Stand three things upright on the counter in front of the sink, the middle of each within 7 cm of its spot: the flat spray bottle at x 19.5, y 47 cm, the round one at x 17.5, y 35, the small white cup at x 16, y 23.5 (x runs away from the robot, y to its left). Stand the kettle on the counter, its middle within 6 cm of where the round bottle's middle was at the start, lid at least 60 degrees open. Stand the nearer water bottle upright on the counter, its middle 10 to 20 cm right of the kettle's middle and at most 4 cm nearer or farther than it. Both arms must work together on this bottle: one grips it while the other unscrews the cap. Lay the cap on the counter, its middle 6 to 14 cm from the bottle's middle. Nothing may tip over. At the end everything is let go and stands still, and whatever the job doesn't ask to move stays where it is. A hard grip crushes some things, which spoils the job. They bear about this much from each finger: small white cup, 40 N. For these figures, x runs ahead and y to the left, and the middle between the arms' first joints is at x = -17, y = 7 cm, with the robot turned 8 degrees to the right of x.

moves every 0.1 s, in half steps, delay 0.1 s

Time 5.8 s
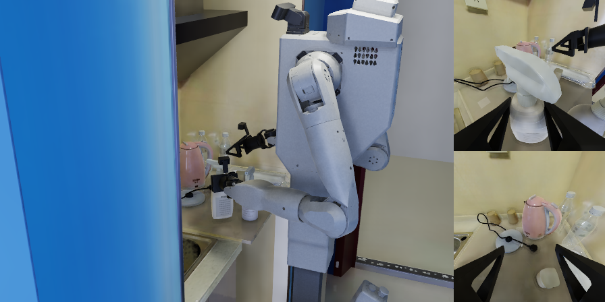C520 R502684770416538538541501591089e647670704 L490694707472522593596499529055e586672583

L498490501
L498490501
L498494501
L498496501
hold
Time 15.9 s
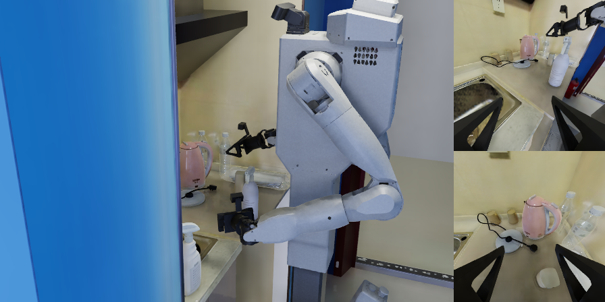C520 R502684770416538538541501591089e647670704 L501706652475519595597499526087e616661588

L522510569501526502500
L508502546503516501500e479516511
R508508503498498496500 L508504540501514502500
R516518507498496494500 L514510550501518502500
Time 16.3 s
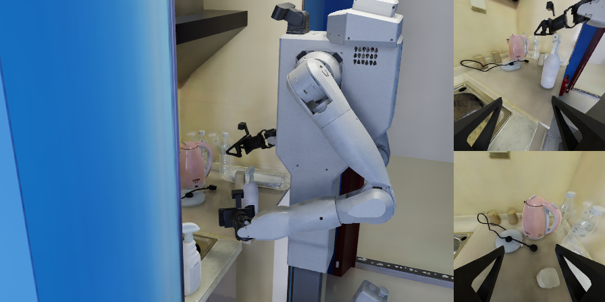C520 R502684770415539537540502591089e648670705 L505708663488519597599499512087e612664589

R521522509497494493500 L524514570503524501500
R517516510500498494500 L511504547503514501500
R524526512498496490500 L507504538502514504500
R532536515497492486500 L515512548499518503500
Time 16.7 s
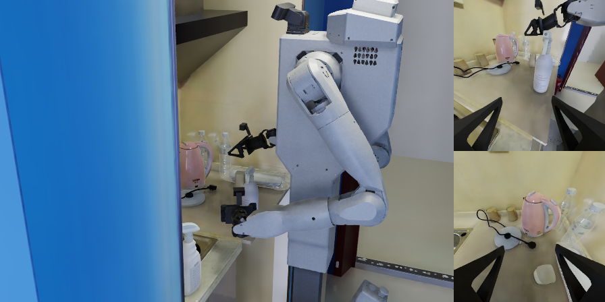C520 R505687771416542534538501592089e650669708 L508709672498517598600499502087e608666591

R538542519496492484500 L523514562501522502500
R531530518498494490500 L510502546503516501500
R522524511497494493495 L505502533501512502500e473512498
R521524509496494491495 L505506528499510503500
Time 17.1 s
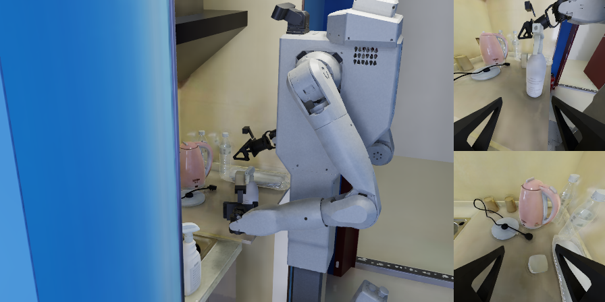C520 R510693775418549529534501594087e654667713 L512711683510517598599500490087e603669592

R522526511498496490495 L509508529499512503500
R519520514499496492500 L508504525501510502500
R515516509500496494500 L505502522503508501500
R511514506 L502502516
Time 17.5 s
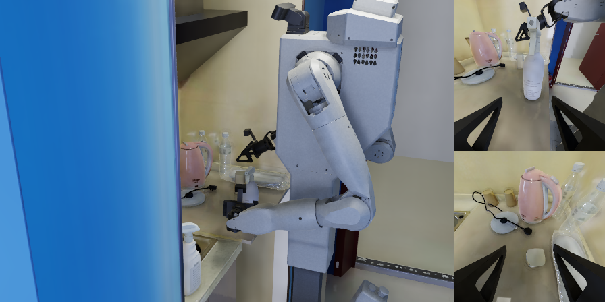C520 R513697776419553526531500595082e656666715 L514713688517517597599500483087e600670593

R511512506498498496500 L503502514500504500500
R513512505498498494500 L504502516500506500500
R512510508 L504502516501506502500
R511510506498498496500 L502502514501504502500
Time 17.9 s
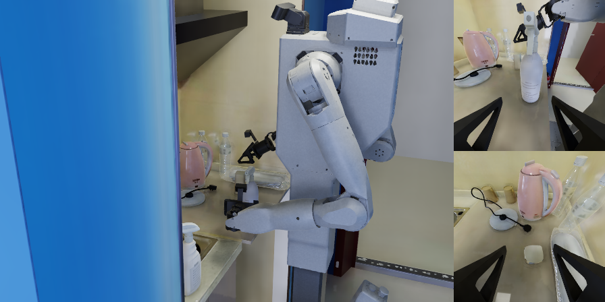C520 R515699777420555525530500595082e657666717 L515714691520517596598500479087e599671594

R508510503 L501500508
R505504502 L502498504
hold
hold
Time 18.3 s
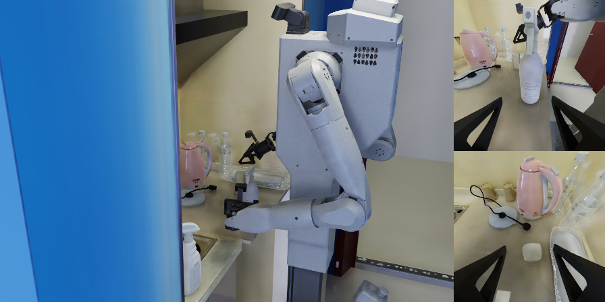C520 R516700777421556524529501596082e657665718 L516714691521517596598500479087e597672595

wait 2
R500524504 L505508524500510500500
R499548507500498500500 L512518545500518500500
R495568509 L513522564501516502500
R492572507502496499500 L511522565501512502500
R488570507 L517522569502512499500
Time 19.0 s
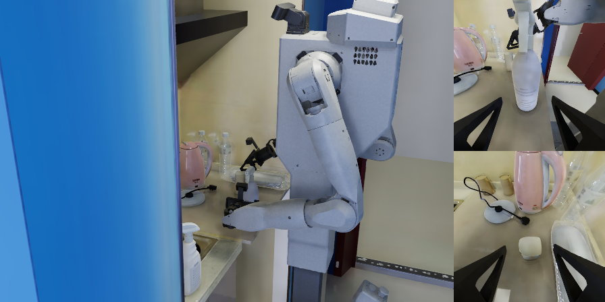C520 R516714778421557522528501596082e656666719 L520719703533518593594500467087e592675600

R492540507 L512512545502508499500
R491538506 L509508544
R488544503 L511512549
R490536502 L511510537
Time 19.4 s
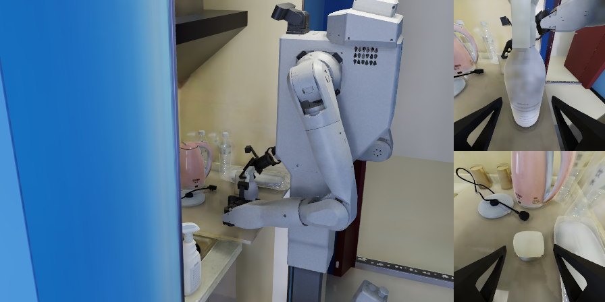C520 R516723779421558522528500596082e654667720 L523722711535518592593499464087e590676605

R493530503 L513502538
R490528502 L510506535
R490520502500500500495 L503504524501498502460e493502503
R496510500500500500495 L500500511501498502460e491502495
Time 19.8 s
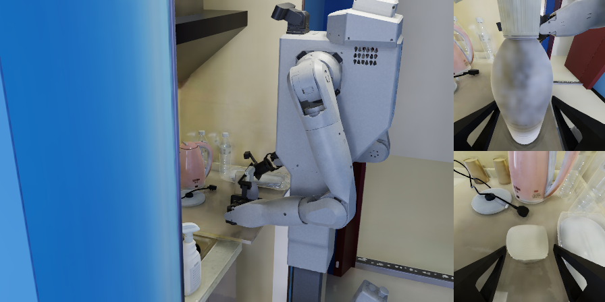C520 R515729780422558523528500596080e652668720 L525723717535517592594499465073e590676608

R496498500501500502495 L503500501500502500460
R496496500501500502495 L498500496500500500460
R496496500500498500495 L497500497500500500460
R495496498500498500495 L497500497500500500460
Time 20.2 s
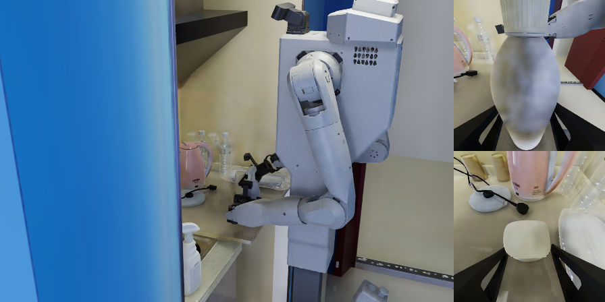C520 R515729780422558522528501596072e652669720 L526723718535517592593500464068e589676607

R496496500501500502495
R498498501501500502495
R500502500500500500495
R500502500502500499495
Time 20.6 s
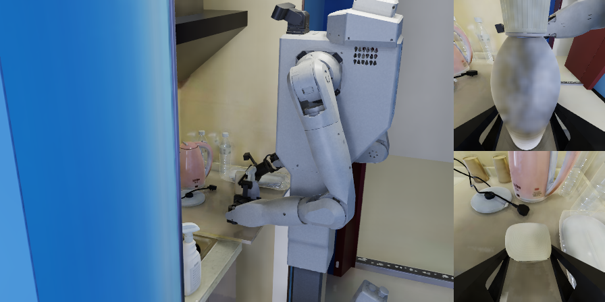C520 R514728780421557522527501596064e651669720 L526723718535517592593500464068e589676607

R500500500502500499495
R499500498500500500495
R500500500500500500495
R501500502500500500495
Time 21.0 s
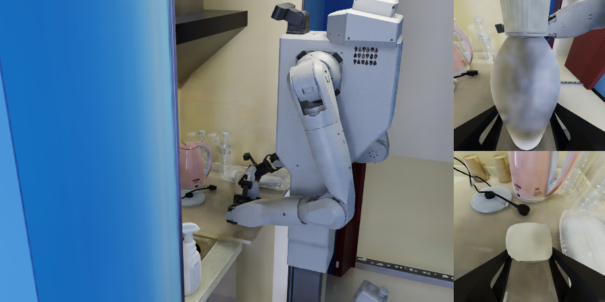C520 R514728779421557522527500596056e651669720 L525723717535517592593500464068e589676607

R500500500500500500495
R500500500500500500495
R500500500500500500495
R500500500500500500495
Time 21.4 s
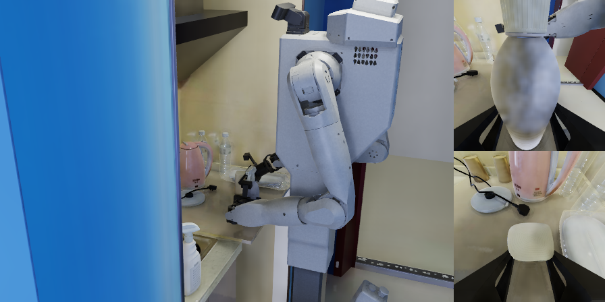C520 R514728779421557522527500596049e651669720 L525723717535517592593500464068e589676607

R500500500500500500495
R500500500500500500495
R500500500500500500495
R500500500500500500495
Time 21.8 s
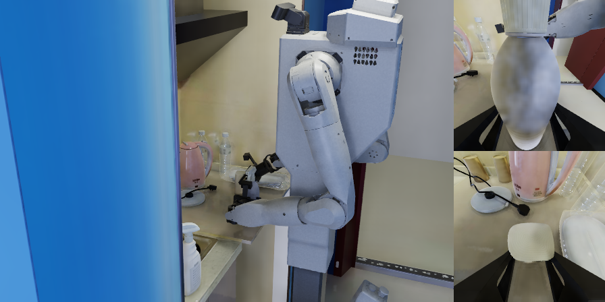C520 R514728779421557522527500596048e651669720 L525723717535517592593500464068e589676607

R500484500500500500508 L500484500
R500468500 L500468500
R499454498 L501452502
R501450502 L504444505
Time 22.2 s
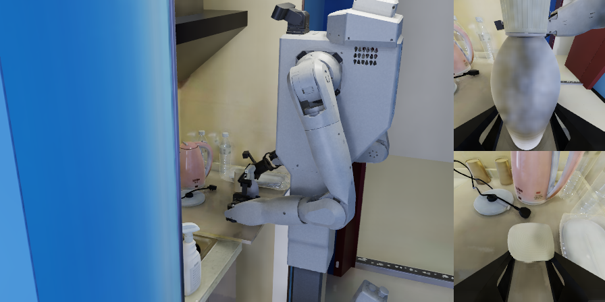C520 R513721779420556522527500596048e652668720 L524718717535519592594499465068e590676606

R504472500 L506462504
R504492500 L505480502
L505494502
R504502500 L505494502
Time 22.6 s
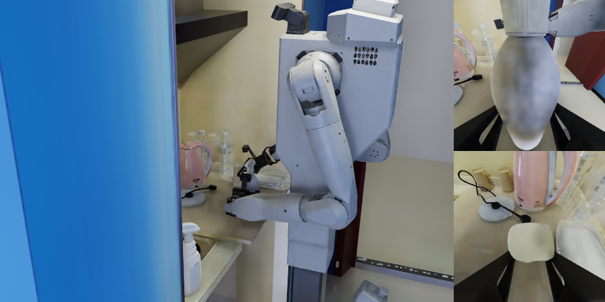C520 R513718779420556522527500596048e652668720 L524715717535518592594500465068e590676606

L506494504
L503494503
L501496502
hold
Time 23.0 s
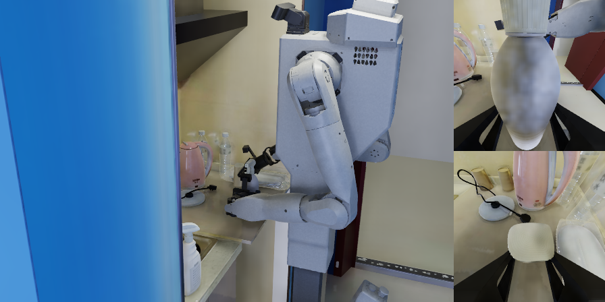C520 R513719779420556522527500596048e653667721 L524714717534518592594500465068e592675604

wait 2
R494502470500490500500 L488500475500490500490
R489502442500480500500 L478500451500480500490
R488502423499474498500 L473504433500474500490
R489500425500476500500 L477510427500474500490
R488498440503478501500 L482506440500478500490
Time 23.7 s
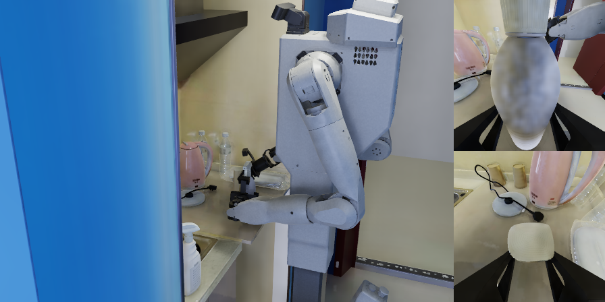C520 R511720767419557510513501599048e655666723 L519715706520517597598500480068e597673601

R487500436503478501500 L483504447500480500490
R487498432502476499500 L480502446500478500490
R486496424500474500500 L475500439500476500490
R489496451501482502500 L483502457500482500490e522486480
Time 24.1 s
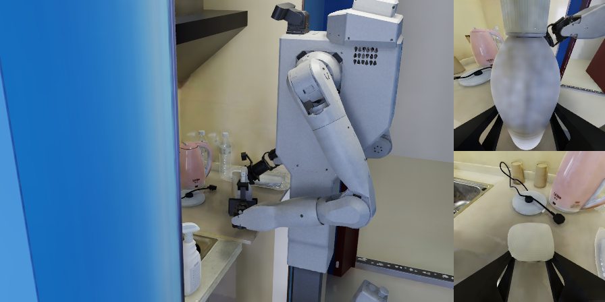C520 R510720751418558495495502600048e657665727 L513715692502518598600500498068e604669596

R489498453503482501500 L488504460500484500490
R488498440503478501500 L483502453500482500490
R484498424501474502500 L473500440500476500490
R484494450501484502500 L479504454500482500490
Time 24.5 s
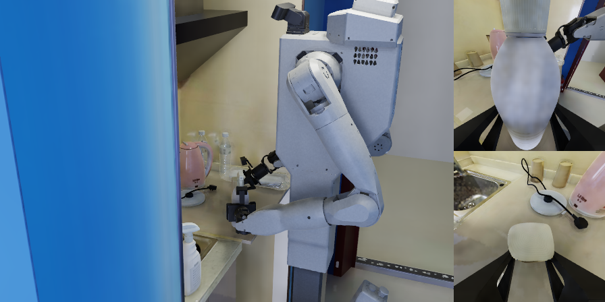C520 R509721740420558485483502598048e657665731 L508716683490518598600500510068e608667594

R484494455503484501500 L489502461502484499490
R485496441503478501500 L483500457502480499490
R482496425501472502500 L472500442501474502490
R487496451501482502500 L481504454498482501490
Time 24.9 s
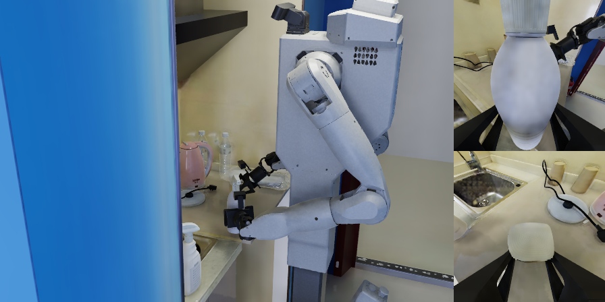C520 R506721726423558472467502594048e654666734 L503716672475518595597500526068e613664593

R485496457501484502500 L486502460500484500490e514488488
R485498441503480501500 L479500454502480499490e514488488
R482498423501474502500 L471500440501476502490
R485496452501482502500 L481502454498484501490
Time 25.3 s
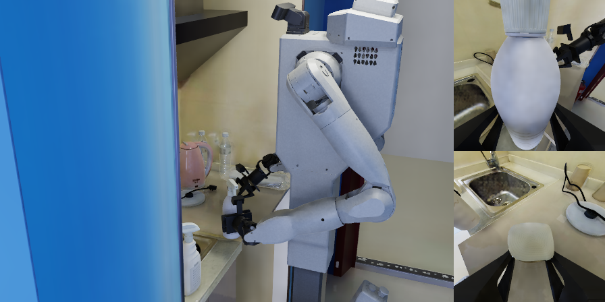C520 R505721715427557463456502590048e651667737 L499716664464517592593499537068e616662593

R485496457503482501500 L482502456500482500490
R484498444503478501500 L479500454502478499490
R483498427501474502500 L473500444501476502490
R483496453501484502500 L480502456499482503490e507492491
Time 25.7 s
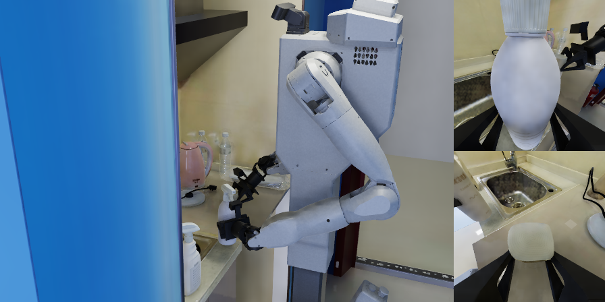C520 R503721704433557453443501582048e646669740 L495716654451518585587499550068e619661593

R484496455501484502500 L483502457500482500490e505492487
R483498442503480501500 L480502450500482500490
R482498425501474502500 L473504440498478501490
R482494451501482502500 L479504453498482501490
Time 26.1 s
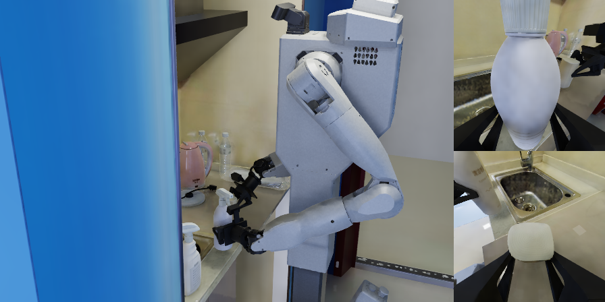C520 R502722692441558444432502573048e640671741 L490717643440518578579499561068e620659592

R479494454502484504500 L482502462500482500490
R480496441502480504500 L480502456500480500490
R482496423501474502500 L473502444500476500490e503496497
R481494447501484502500 L479504454500482500490e500496485
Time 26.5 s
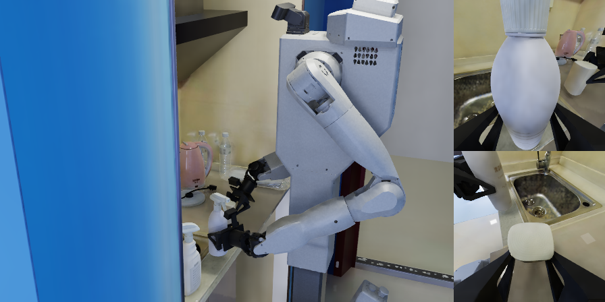C520 R500722680449558436422501563048e632673742 L485717634429517568569499573068e621659594

R479494454501484502500 L484506461498488501490
R481496443501480502500 L482506456498484501490
R482498423501474502500 L476504445498478501490
R480494450500484504500 L483502464500486500490
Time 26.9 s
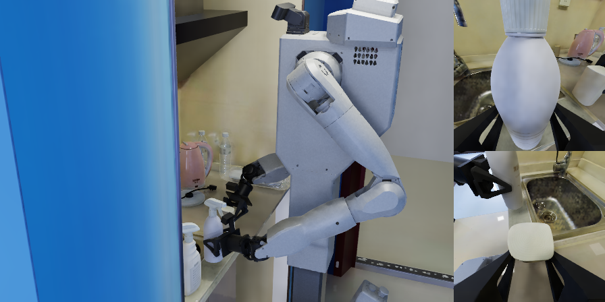C520 R499723668459558430415502552048e624676741 L481717624421518559560500580068e621659593

R478492451499484503500 L490516485500492500490e492504490
R482498445501480502500 L488524486500494500490e487506488
R486504439501478502500 L489528483498494501490
R480494463500488504500 L488514487
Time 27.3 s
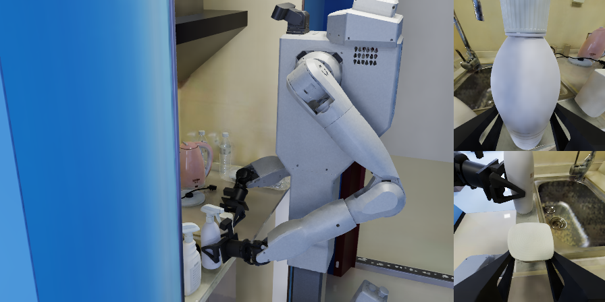C520 R497724658468558425409502541048e616677739 L480722622419519555556498583068e620660593

R485506478501494502500 L491512495
R492520480501494502500 L496516502e487506488
R496528480501494502500 L498520501e486504486
R498522484500494500500 L497518499
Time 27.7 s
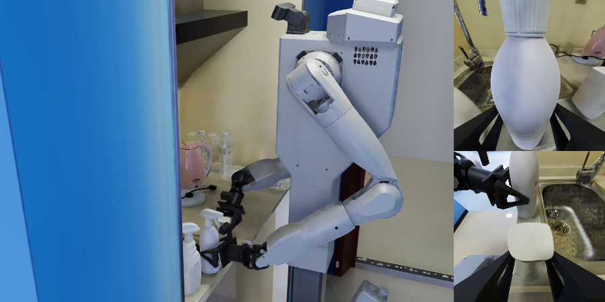C520 R495727654470558424407501537048e611678737 L479725620417518554554499584068e619661593

R495508489 L497512499
R493504494 L497508499500500500523
R494508496 L499506498500500500523
R496512495 L499506498497500499520
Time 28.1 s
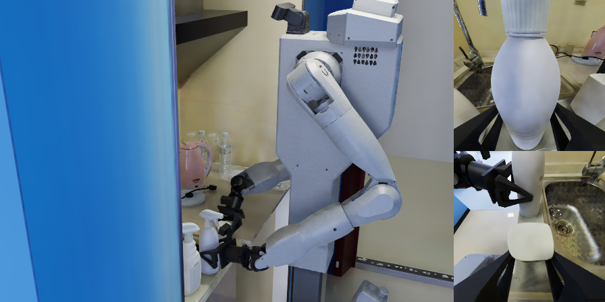C520 R495729653471557423407501536048e610679736 L478724620417516553554499584086e618661592

R497512497 L502510499
R497510497 L502510499
R497510497 L502506499e497498488
R497510499503500501532 L502504499e497498488
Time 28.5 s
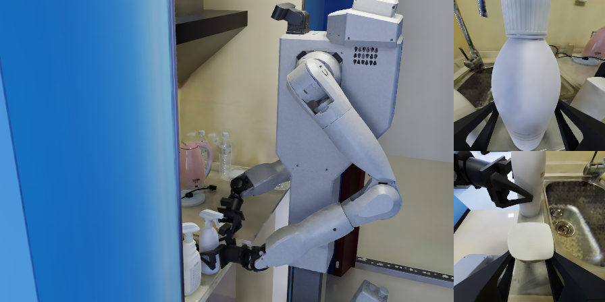C520 R495730652471556422406501535053e609679736 L478724621417517554554500584089e618661592

R497508499503500501533
R499504498502500499521 L502504499
hold
hold
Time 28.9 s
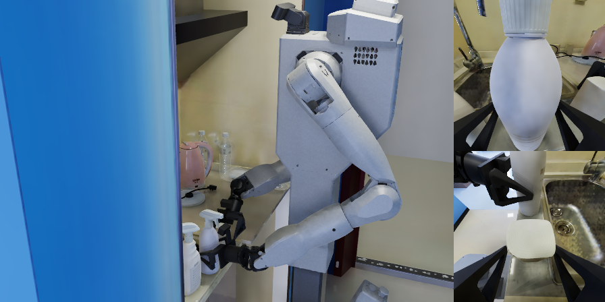C520 R495731653471557423407501536079e609679735 L478725621417517554555500584089e617661591

R498498496
hold
hold
hold
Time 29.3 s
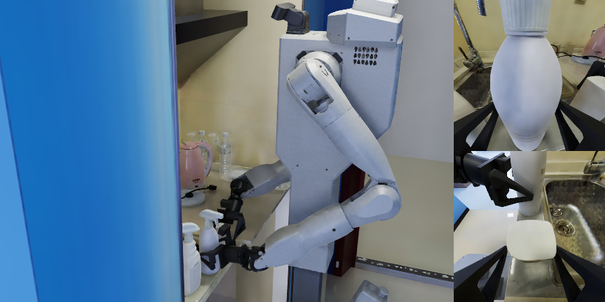C520 R495731652471557423406501535079e609679736 L478725620417517554554500584089e619660590

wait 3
R508484519 L519494488
R512466536 L537488474
R520454550 L556488467
R522458564 L558484461
R529460561499502498500 L557484464
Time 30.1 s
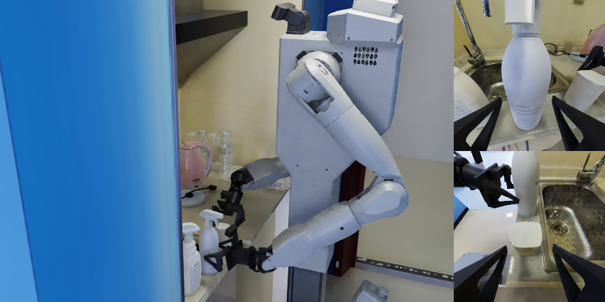C520 R495723661470557424407499536079e612677741 L487724615418518554554500584089e623656588

R523478536 L537488479
R517484543498508501500 L530488494500504500500
R514484557496516502500 L528480506501508502500
R520480565494520500500 L529472508501510502500e523482508
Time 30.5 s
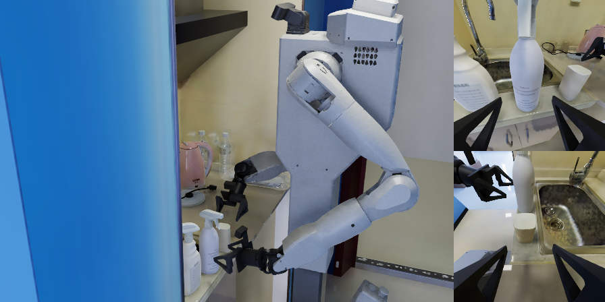C520 R498717670465555425409498541079e619675747 L494721612419518555556500583089e629651586

R523492573496522500500 L531474524499514498500e523482510
R519494572496526500500 L523468540497516497500
R520496565494524500500 L520466554497518497500
R520494559494524500500 L518464560498522496495
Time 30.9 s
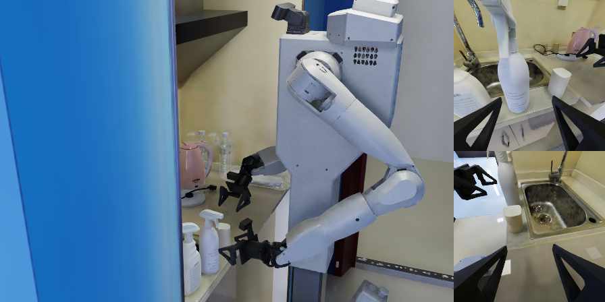C520 R499715687450553431419499559079e632672748 L499715621427521565566499575088e632647585

R518494560494524502500 L516464560497524497495
R519494562494524502500 L513460564495526498500e503498501
R516500534496514500500 L508474540497516499500e505504517
R514500535496514500500 L503474540500512500500
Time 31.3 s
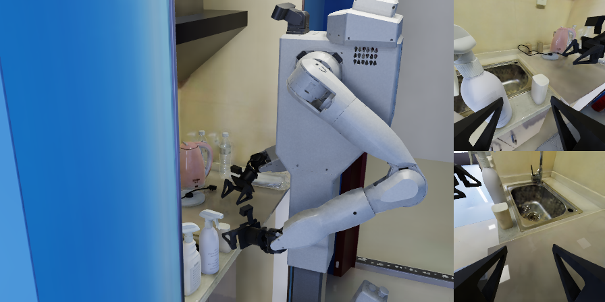C520 R502714698440551438428500570079e641669748 L502709631438524575577500564084e632646583

R510494546494520502500 L503470555497518499500
R507488564495526504500 L504460568496524500500
R514498533496516502500 L499466546498516501500e492510507
R516502528496514502500 L495472541498516501494e488516513
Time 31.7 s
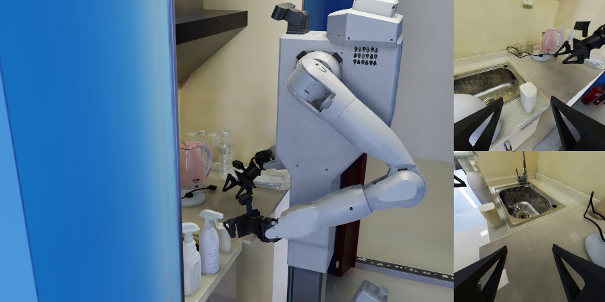C520 R502713708431548447438499579079e646667746 L504703641448526581584500554084e631647583

R510494541496520502500 L494470554497518499494
R508492562497526503500 L493462568497524499500
R509496533496516502500 L491466547499516503500
R511498526496516502500 L486472540497516503500e475524508
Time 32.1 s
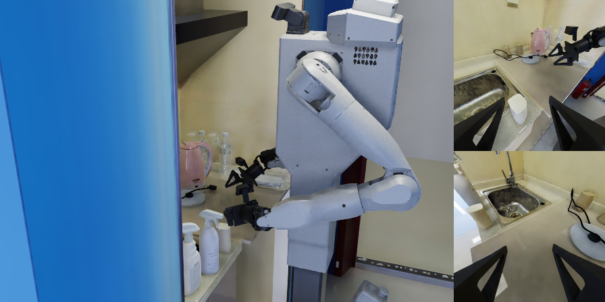C520 R503712718423546456450498586079e651665743 L503698652459528587591499543078e627651583

R508494540495522504500 L488470550496520500500e468532511
R507494555495526504500 L482462568497522499500
R510500530496514502500 L481464549500514504500
R508500525496514502500 L481470542497516503495
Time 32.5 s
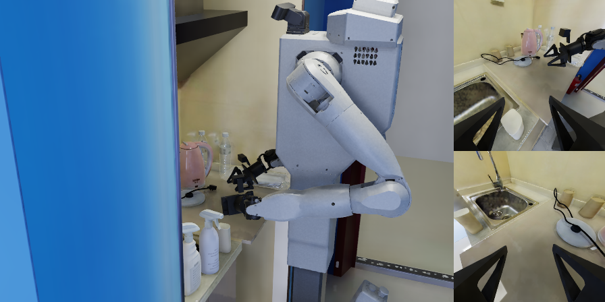C520 R503710726416544466462499593079e655664738 L502693662471531591595499530077e619657583

R506496541497522503500 L478472548496520500495
R507496553498528505500 L472464563496524502500
R509498527497516503500 L475468545500514504500
R507500523496516502500 L475472540498514505500
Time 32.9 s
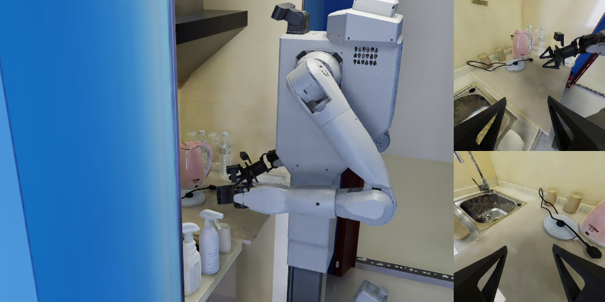C520 R504710734412541478475499597079e657664733 L498688671482533593598500519073e609662582

R505496539497522503500 L482478552496518500500
R503496550498526505500 L471470568496524502500
R505500524497514503500 L472472542500514504500
R505500524497516503500 L474474541498514505495
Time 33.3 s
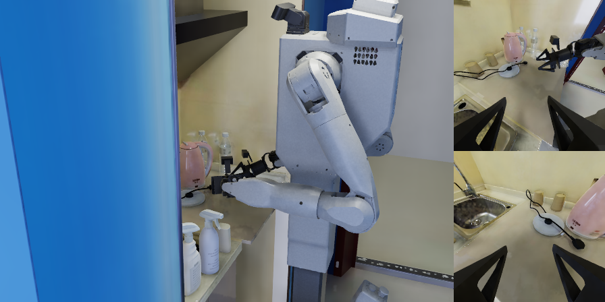C520 R504709741408539490489499599079e658664727 L495684682494536593600500506072e595669583

R506498541499522503500 L485482554496518500495
R507496553499528503500 L479474571496524502500
R504500526497516503500 L475474545498514505500
R504500526497516503500 L479478543498514505500
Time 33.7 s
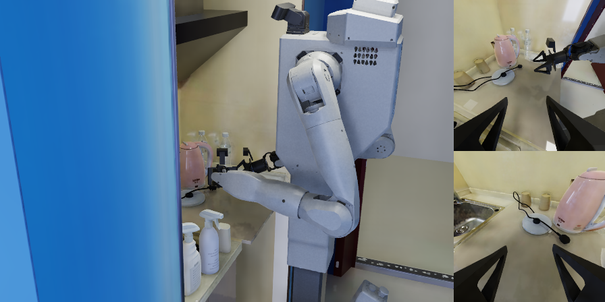C520 R504708749407537503503499600079e658665722 L493681692505537593600500494068e583673586

R506498541498522505500 L488484555496518502500
R507498555500528504500 L486480573496522502500
R506500530499516503500 L479476545500512504500
R505500528499514503500 L483478544498514505495
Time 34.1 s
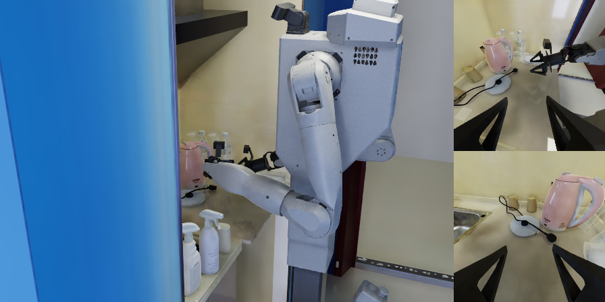C520 R505707757408534517518499598079e657666716 L492678703516540590598500482068e569677590

R506498541500520504500 L492488555494518502495
R507498555500528504500 L490482575494522502500
R504500531497516503500 L481476549500512504500
R503498529497516503500 L483478548500512504500
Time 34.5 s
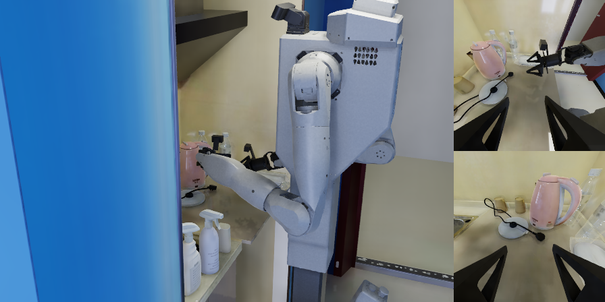C520 R507708764410533529531500595079e655667711 L491676714527543586595500470063e556678597

R505496543500522504500 L494486559498518501500
R504494559502528506500 L494484576496522502500
R500496532500516504500 L487476553500512504500
R500496532500514504505 L488476550500512504495
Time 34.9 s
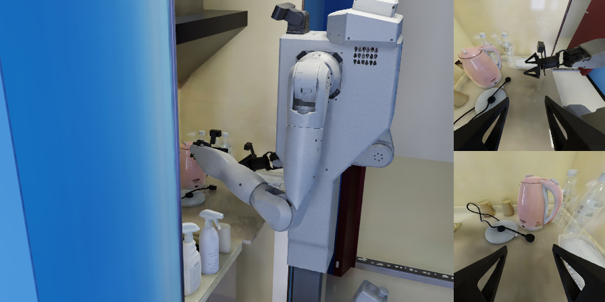C520 R507707772415531542544500590079e651668706 L491675724536546581592500460063e545678605

R504494546502520506505 L499484561499518503495
R506494562502528506500 L495486578497522503500
R500494532500516504500 L492478555502514504500e441488541
R500496532500516504500 L491476553500514504500e442484539
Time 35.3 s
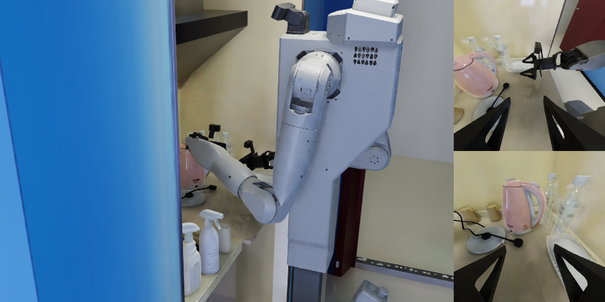C520 R508706782421528554556500583083e646670703 L491673736545547576586499449058e534677614

R504496546502520504500 L497484557497518503500
R507496560503526503500 L493488574498520505500
R499492535502516504500 L495478556502514504500
R498492538502518506500e479510513 L498480527503506501500e469488515
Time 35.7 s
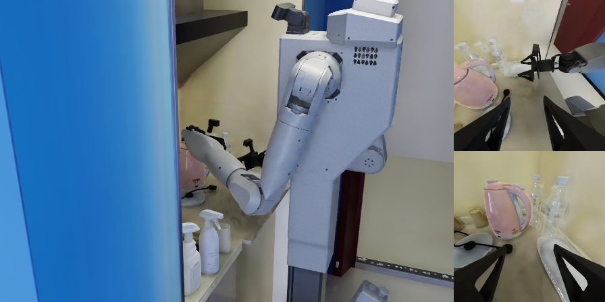C520 R509706790428526564567500574083e641672701 L491672746552550569580499440058e525674622

R506496552504524505500e478512520 L500490506e479492491
R506498558503524503500 L491502495
R498494533502512504500 L494502496
R501494528502510504500 L497496499
